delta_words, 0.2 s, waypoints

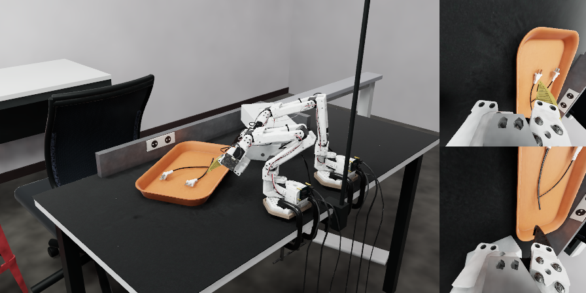R 72 569 1294, -44 88 15, -82 -47 32, 42. L 3 568 1103, -44 89 15, -83 -46 32, 43. Camera 636, 0 40 92, 100 0 0

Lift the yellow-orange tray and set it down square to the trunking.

R right 0 tipaway 0 close 1 L right 0 tipaway 0 close 1
